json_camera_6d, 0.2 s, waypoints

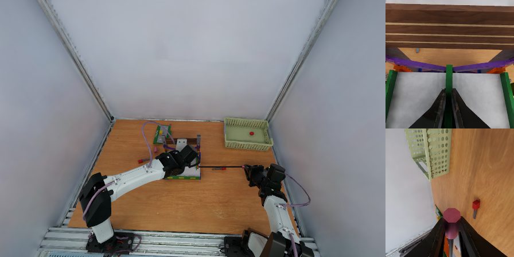R 275 200 825, -26 -28 92, 0 96 29, 16. L -60 134 828, 0 -12 99, 100 1 0, 7. Camera 895, 0 -63 -77
{"right": {"position": [0.275, 0.200, 0.825], "rotation": [0.965, -0.079, 0.251, 0.004, 0.958, 0.288], "gripper": 0.016}, "left": {"position": [-0.060, 0.134, 0.828], "rotation": [0.011, -0.992, -0.124, 1.000, 0.011, 0.003], "gripper": 0.007}}

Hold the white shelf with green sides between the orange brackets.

{"right": {"position": [0.272, 0.206, 0.827], "rotation": [0.965, -0.061, 0.254, -0.014, 0.959, 0.283], "gripper": 0.000}, "left": {"position": [-0.061, 0.134, 0.828], "rotation": [0.011, -0.992, -0.123, 1.000, 0.010, 0.003], "gripper": 0.000}}
